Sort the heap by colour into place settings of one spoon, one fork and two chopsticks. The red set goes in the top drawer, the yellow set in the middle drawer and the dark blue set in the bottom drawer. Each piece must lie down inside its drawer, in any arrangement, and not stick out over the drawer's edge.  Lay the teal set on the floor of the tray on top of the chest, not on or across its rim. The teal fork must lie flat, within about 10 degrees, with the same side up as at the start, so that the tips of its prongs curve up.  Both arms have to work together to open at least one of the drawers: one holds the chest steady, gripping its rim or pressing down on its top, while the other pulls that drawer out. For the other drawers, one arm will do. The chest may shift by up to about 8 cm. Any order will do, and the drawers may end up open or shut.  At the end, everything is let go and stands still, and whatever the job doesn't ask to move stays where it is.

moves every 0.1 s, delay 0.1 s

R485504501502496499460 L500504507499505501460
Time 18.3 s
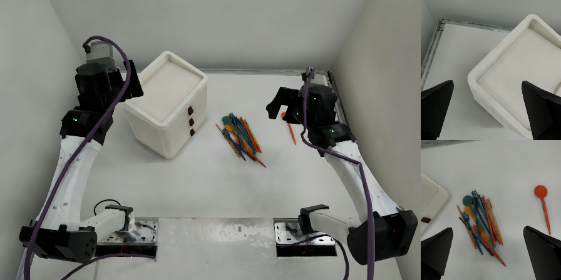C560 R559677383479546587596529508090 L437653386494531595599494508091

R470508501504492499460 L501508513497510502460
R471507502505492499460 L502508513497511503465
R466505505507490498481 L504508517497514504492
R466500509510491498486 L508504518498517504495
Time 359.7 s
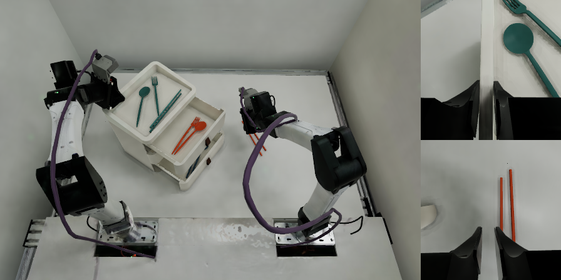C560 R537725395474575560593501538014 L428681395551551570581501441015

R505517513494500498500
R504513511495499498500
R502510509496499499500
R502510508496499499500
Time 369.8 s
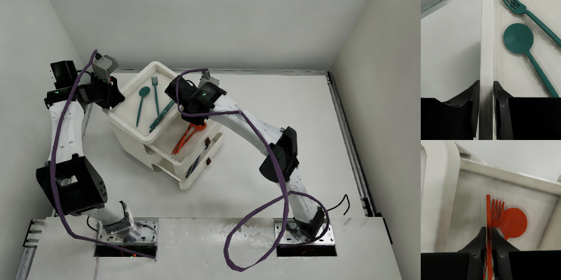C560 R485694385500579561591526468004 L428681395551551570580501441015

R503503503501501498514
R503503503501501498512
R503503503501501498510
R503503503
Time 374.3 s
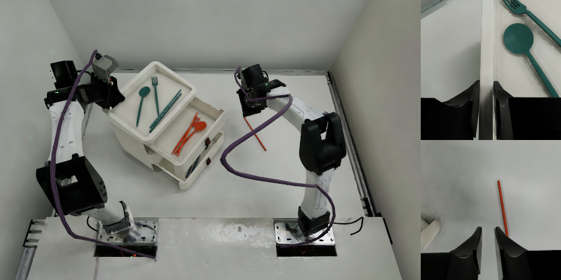C560 R537718404486586549596500527014 L428681395551551570580501441015

R501523515508486504500
R499522513507488505500
R497521512505489505500
R496519509504491504500
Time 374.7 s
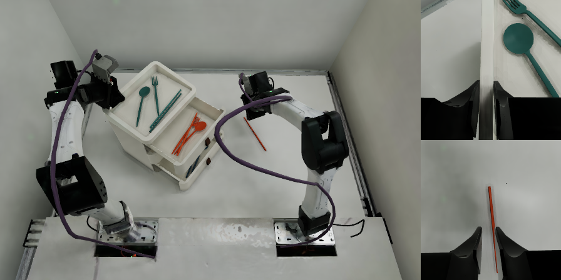C560 R541725407483584552594498535014 L428681395551551570580501441015

R495519508502492504500
R495521504501493504500
R495521503500494504500
R496520502499495504500
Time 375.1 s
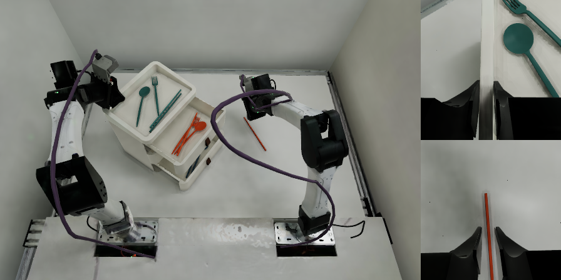C560 R542728409480582554593497538014 L428681395551551570580501441015

R496518502499495504500
R495518502499495504500
R495518501500495504500
R495517499499495504500
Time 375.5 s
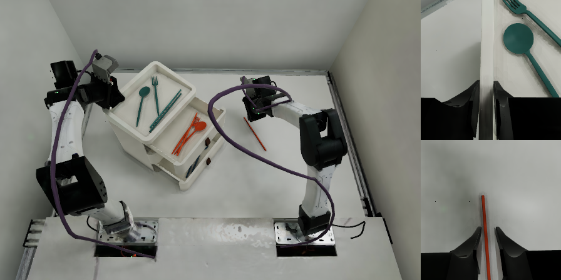C560 R543731410480582554592498538014 L428681395551551570580501441015

R494515498499495504500
R493511499499495504500
R493509499499496504500
R493510498499496503500
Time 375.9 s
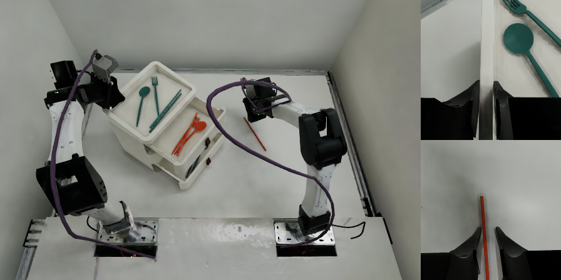C560 R544733410479581554592498539014 L428681395551551570580501441015

R493510498499496503500
R494510497499496503500
R496507498499497502500
R497502499
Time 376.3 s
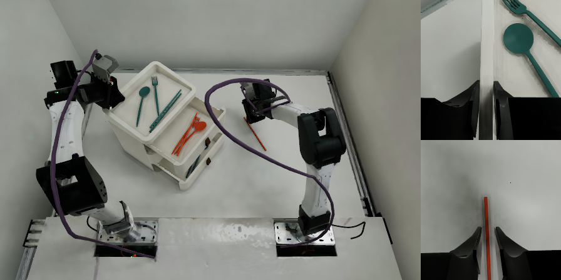C560 R542735409476581553591500541014 L428681395551551570580501441015

R499498501
R500497502
R501498501
R501498501
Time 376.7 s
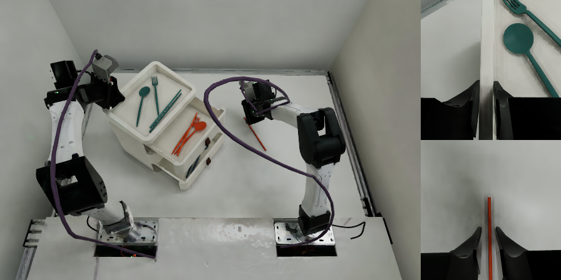C560 R542735409474581552591501542014 L428681395551551570580501441015

R501498501
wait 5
R502505500498500499500
R503512499496500499500
R504517497495500498500
R503520496494500498500
R501518496495500498500
R500515496495500499500
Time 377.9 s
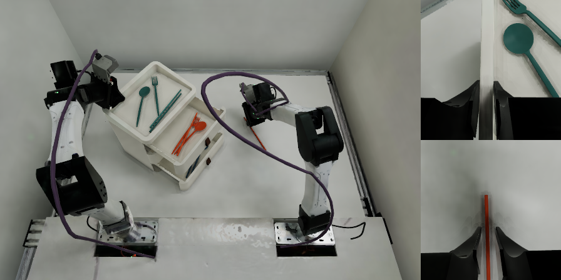C560 R543740409476584549591502542014 L428681395551551570580501441015

R500509498497500499500
R499505499
R499504499
R499504499
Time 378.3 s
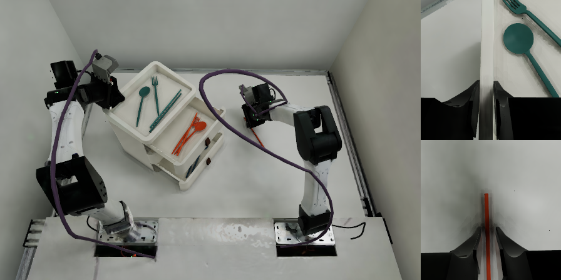C560 R543742408476585548591502542014 L428681395551551570580501441015

R499504499498500499486
R499504499498500499486
R500503499498500499493
R500503498
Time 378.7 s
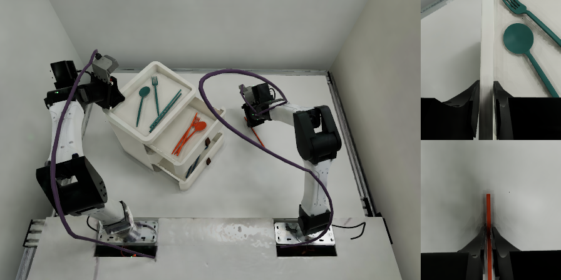C560 R543742409476584548591502542004 L428681395551551570580501441015

R501503497
R500503497
R500495498500500500496
R500487499
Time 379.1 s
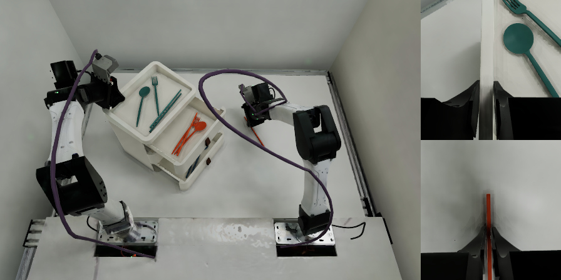C560 R543742409477585548591502542004 L428681395551551570580501441015

R501474499501501501496
R502461498501502501496
R505445497502509501496
R508430497503515501496
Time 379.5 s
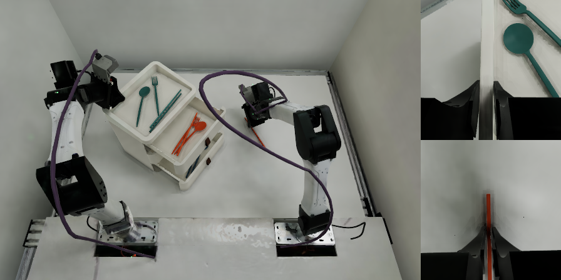C560 R544741407478587544591502541004 L428681395551551570580501441015

R511418498506522502496
R515415498507527502496
R518420493505529501496
R520427489503531500496
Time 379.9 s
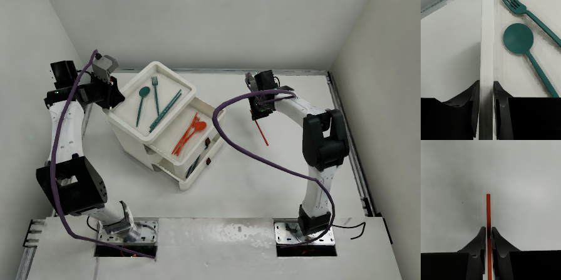C560 R546724407485586548597502526004 L428681395551551570580501441015

R521431487502531500496
R522432485502532500496
R520437484502529500496
R519442485503525500496
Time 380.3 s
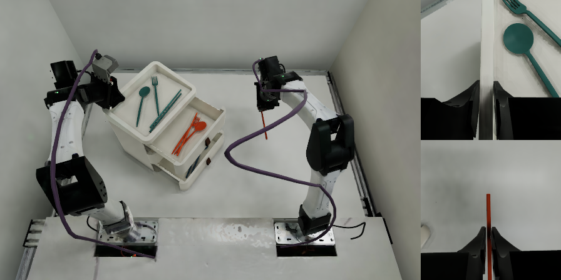C560 R550708407499587550600501500004 L428681395551551570580501441015

R514457486503518500496
R511470488503512499496
R507477491504508499496
R505479495505505500496
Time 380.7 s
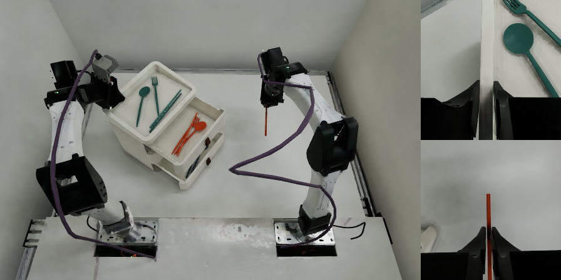C560 R553700405507588547599500485004 L428681395551551570580501441015

R503477498506504500496
R502477500507503501496
R502478500507502501496
R501482501506501501496
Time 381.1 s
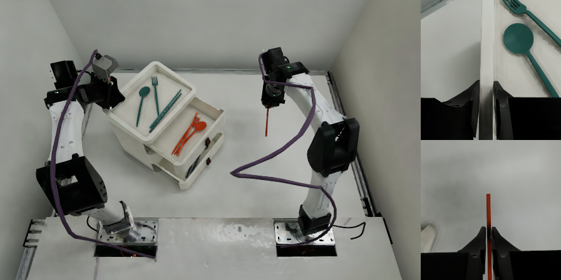C560 R554698404509587548598500482004 L428681395551551570580501441015

R500490502504500500496
R499500503
R498506503
R498507503
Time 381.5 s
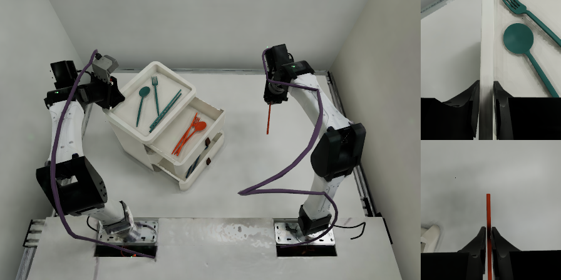C560 R555693403509585552598501481004 L428681395551551570580501441015

R498507503
R498506503
R499507502
R499507501
R499507501
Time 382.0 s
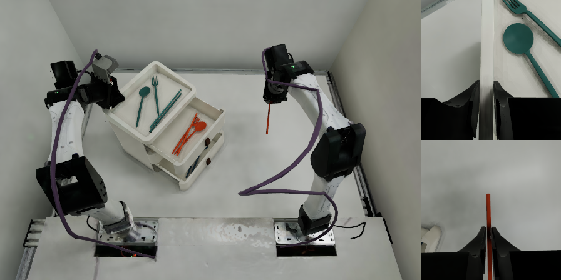C560 R554693404509584553598502481004 L428681395551551570580501441015

R500506500
R500505499
R500502499
hold
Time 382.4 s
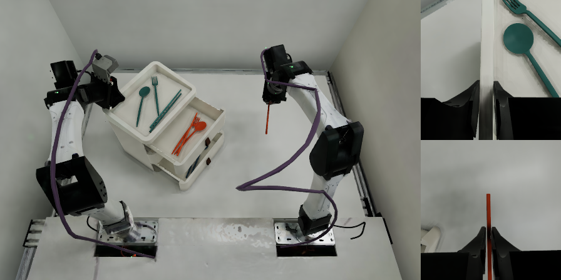C560 R554695405509585552598501481004 L428681395551551570580501441015

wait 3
R487495495501501503496
R474489490503503505496
R474489491503503505496
R470483489505504506496
R471477488506506507496
